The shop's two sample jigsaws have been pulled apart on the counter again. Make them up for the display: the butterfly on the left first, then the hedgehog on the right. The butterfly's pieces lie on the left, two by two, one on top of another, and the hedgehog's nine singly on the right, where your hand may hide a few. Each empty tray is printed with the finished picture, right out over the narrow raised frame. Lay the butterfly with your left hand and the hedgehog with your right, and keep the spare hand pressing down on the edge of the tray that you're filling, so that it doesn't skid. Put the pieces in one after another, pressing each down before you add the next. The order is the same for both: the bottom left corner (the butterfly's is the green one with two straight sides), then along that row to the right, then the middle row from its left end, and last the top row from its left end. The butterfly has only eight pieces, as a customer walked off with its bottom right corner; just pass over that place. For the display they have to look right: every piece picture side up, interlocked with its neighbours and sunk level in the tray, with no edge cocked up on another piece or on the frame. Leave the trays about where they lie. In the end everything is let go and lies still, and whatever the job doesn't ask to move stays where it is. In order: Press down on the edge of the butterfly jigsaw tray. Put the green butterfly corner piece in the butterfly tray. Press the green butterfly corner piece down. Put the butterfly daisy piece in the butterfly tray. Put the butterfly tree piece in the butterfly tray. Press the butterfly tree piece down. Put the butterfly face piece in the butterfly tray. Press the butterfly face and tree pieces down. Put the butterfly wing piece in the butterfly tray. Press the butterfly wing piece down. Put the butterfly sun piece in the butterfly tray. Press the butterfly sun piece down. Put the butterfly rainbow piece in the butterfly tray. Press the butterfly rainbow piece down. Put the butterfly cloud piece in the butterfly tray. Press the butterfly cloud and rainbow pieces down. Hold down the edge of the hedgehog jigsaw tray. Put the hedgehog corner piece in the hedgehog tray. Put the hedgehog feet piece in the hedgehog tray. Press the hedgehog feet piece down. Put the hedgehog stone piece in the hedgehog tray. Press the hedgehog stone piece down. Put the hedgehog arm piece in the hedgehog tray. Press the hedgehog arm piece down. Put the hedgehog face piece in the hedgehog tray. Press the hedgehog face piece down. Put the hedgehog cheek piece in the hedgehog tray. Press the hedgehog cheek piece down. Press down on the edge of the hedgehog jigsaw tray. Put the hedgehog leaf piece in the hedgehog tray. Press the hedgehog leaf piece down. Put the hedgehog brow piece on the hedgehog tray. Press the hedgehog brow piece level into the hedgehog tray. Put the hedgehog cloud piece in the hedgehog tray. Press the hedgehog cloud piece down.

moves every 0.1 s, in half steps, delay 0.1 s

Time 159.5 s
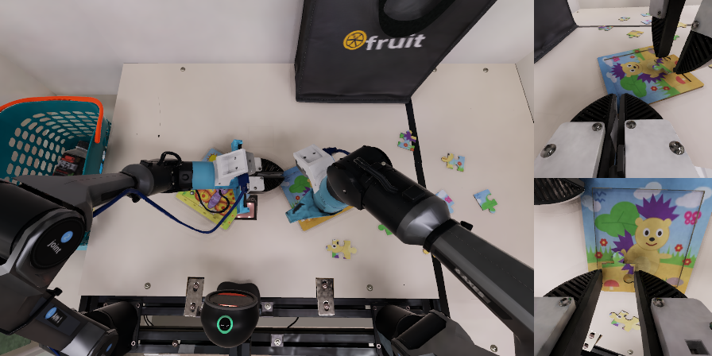C574 R526641270495600500589504545038 L507643290592539510510501401004

R491510499 L465582488491496530500
R493510500 L465582488491496530500
R497508501 L465582488491496530500
R499506502 L464582487491496530500
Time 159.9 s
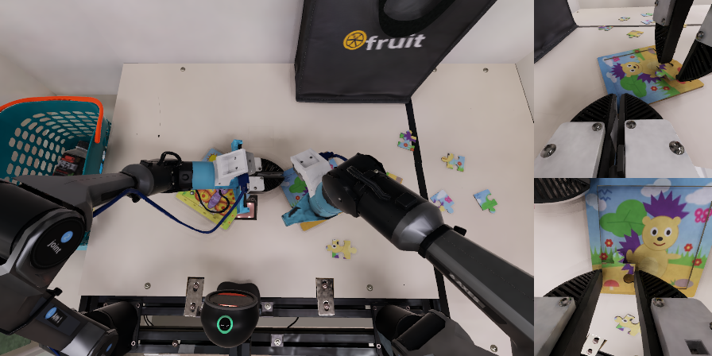C574 R524643269494600502590504544038 L507643290592539510510501401004

R500504500 L465582488491496530500
L465582488491496530500
L465582488491496530500
L465582488491496530500
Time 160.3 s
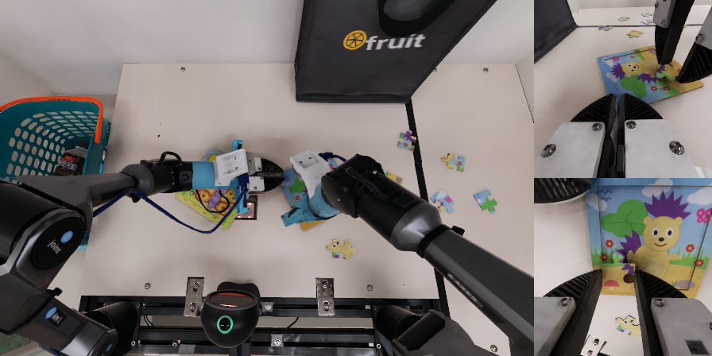C574 R524643269494600502590504544038 L507643290592539510510501401004

L464582487491496530500
L465582488491496530500
L465582488491496530500
L465582488491496530500
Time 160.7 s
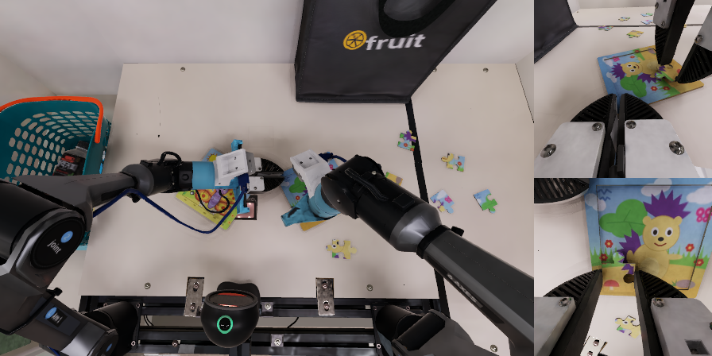C574 R524644269494600502590504543038 L507643290592539510510501401004

R498504499 L464582487491496530500
R496508500 L464582487491496530500
R496510500 L465582488491496530500
R496510500 L465582488491496530500
R498506499 L464582487491496530500
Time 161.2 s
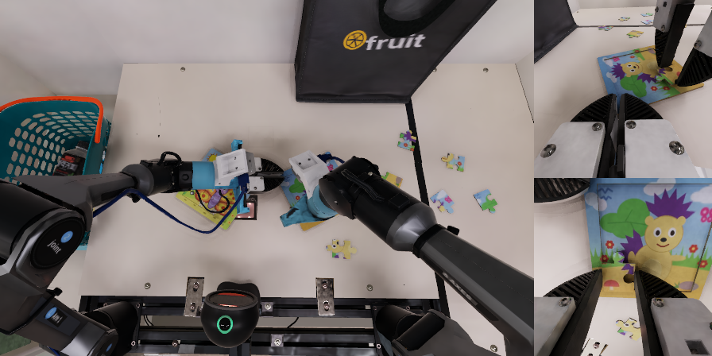C574 R524645269495600502590504543038 L507643290592539510510501401004

L465582488491496530500
L465582488491496530500
L465582488491496530500
L464582487491496530500
L465582488491496530500
L465582488491496530500
L465582488491496530500
L465582488491496530500
L465582488491496530500
R500500500500500500514 L465582488491496530500
